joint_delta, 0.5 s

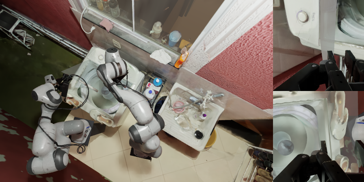R joints -12 14 52 -89 9 79 -25, 382 49 724, -46 6 -88, -81 38 45, 45. L joints 21 -48 2 -167 -43 143 -19, 393 403 649, 62 -20 -76, -72 23 -65, 22. Camera 162 -201 1899, 19 4 -98, 21 -98 0

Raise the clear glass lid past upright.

R476383480433427465436501 L504517483525506490480479
